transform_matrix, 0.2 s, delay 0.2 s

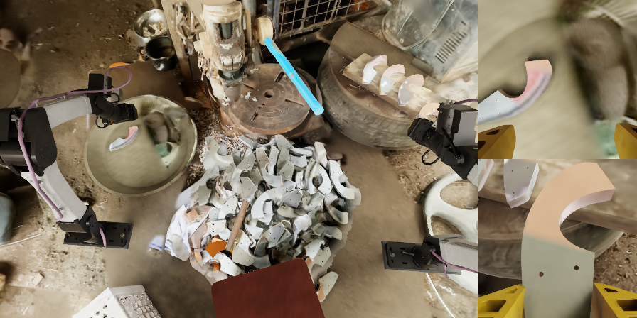R 353 -493 303, 71 -21 -68, -34 -94 -6, 38. L 432 515 162, 36 3 -93, 24 -97 6, 62. Camera -81 0 1021, 39 7 -92, 7 -100 -4
right matrix: 0.620 -0.342 0.706 0.353 -0.274 -0.938 -0.213 -0.493 0.735 -0.062 -0.675 0.303; gripper: 0.038
left matrix: 0.901 0.245 0.359 0.432 0.250 -0.968 0.032 0.515 0.355 0.061 -0.933 0.162; gripper: 0.062

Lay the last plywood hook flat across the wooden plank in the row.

right matrix: 0.547 -0.357 0.758 0.418 -0.199 -0.934 -0.296 -0.531 0.813 0.011 -0.582 0.307; gripper: 0.000
left matrix: 0.918 0.319 0.237 0.433 0.308 -0.948 0.083 0.540 0.251 -0.003 -0.968 0.118
